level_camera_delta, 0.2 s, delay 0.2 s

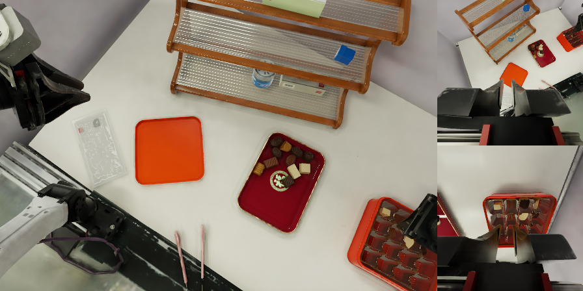R 443 663 -6, 19 93 31, 86 0 -51, 26. L -210 390 199, 73 48 49, 56 -1 -83, 20. Camera 762, 1 96 27, 100 -1 0

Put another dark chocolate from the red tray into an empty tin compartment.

R376483562500525502501 L500500500500500500499
